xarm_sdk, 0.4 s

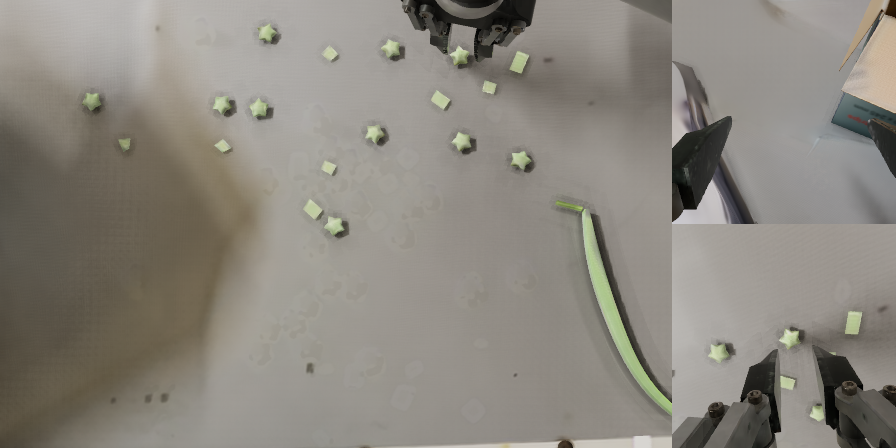R 470 -224 31, 0 0 -100, -21 -98 0, 24. L 289 580 254, 71 -39 -59, -47 -88 1, 88. Camera 146 -197 857, 21 8 -97, 3 -100 -8
right.set_servo_cartesian([470.0, -224.4, 31.4, -179.9, 0.0, -12.1])
right.set_gripper_position(233)
left.set_servo_cartesian([288.9, 580.5, 254.4, 178.8, -53.7, -27.2])
left.set_gripper_position(850)

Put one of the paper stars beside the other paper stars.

right.set_servo_cartesian([474.6, -222.3, 30.8, -179.9, -0.1, -12.1])
right.set_gripper_position(232)
